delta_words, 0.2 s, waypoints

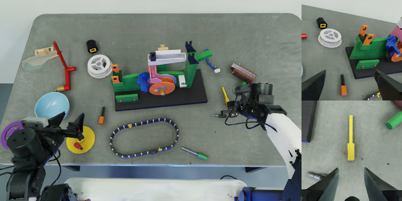R 318 793 348, -9 86 49, 98 -1 19, 33. L -253 644 251, 29 42 86, 94 -29 -18, 69. Camera 851, -1 90 43, 100 1 0

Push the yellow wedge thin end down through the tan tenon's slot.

R right 0 close 1 L left 6 down 5 near 5 tipnear 1 ccw 2 open 1
